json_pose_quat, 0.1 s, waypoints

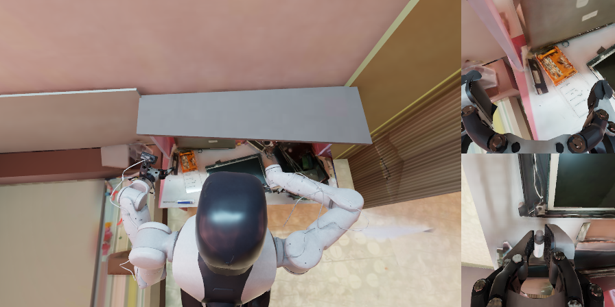R 315 -233 48, 1 -9 -100, 95 30 -1, 12. L 362 343 240, 81 -22 -55, -27 -96 -2, 120. Camera 50 -12 1342, 33 2 -95, 5 -100 0
{"right": {"position": [0.315, -0.233, 0.048], "rotation": [0.034, 0.591, 0.805, -0.034], "gripper": 0.012}, "left": {"position": [0.362, 0.343, 0.240], "rotation": [0.057, 0.871, -0.126, 0.471], "gripper": 0.120}}

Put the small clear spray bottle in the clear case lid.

{"right": {"position": [0.311, -0.142, 0.068], "rotation": [0.026, 0.597, 0.802, 0.006], "gripper": 0.000}}
